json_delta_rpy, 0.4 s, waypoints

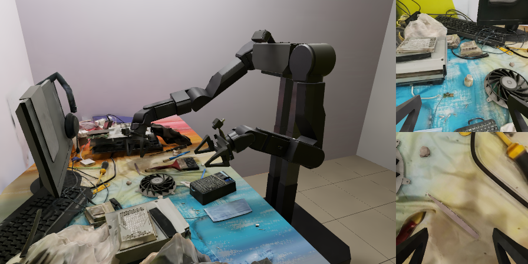R 636 -128 64, 31 42 -86, 68 -73 -11, 75. L 444 230 180, 94 0 -35, 0 -100 2, 99. Camera 719 936 548, -32 -88 -34, -94 34 0

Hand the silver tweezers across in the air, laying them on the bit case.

{"right": {"position": {"x": -3.0, "y": 5.7, "z": -57.1}, "rotation": {"roll": 1.4, "pitch": -10.9, "yaw": 0.0}, "grip": 0.76}}
